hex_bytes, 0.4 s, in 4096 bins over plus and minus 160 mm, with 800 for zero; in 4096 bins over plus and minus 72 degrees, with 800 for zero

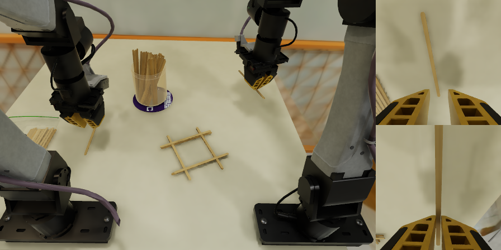R 193 373 510, 0 100 -1, 94 0 34, 4. L -225 399 382, 0 100 0, 99 0 -12, 20. Camera 454, 2 72 69, 100 -3 0

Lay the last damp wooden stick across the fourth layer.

7FD7FF8008007FF800FB27F680488C7FB7FE7B1CA4
